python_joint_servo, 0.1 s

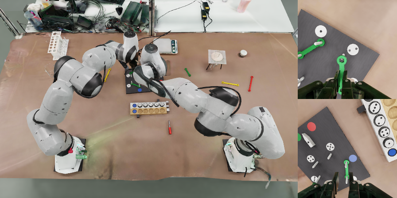R joints 96 51 -57 -90 51 125 142, 432 72 149, 11 14 -98, -91 42 -4, 23. L joints -54 40 21 -95 -19 132 -150, 555 140 70, 0 0 -100, 81 58 0, 9. Camera -300 28 1286, 45 0 -89, 0 -100 0
right.servo_j([1.681, 0.887, -0.995, -1.567, 0.885, 2.174, 2.484])
right.gripper.move(0.023)
left.servo_j([-0.936, 0.701, 0.362, -1.666, -0.327, 2.299, -2.614])
left.gripper.move(0.009)

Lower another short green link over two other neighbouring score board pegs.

left.servo_j([-0.933, 0.718, 0.360, -1.655, -0.331, 2.306, -2.616])
left.gripper.move(0.000)
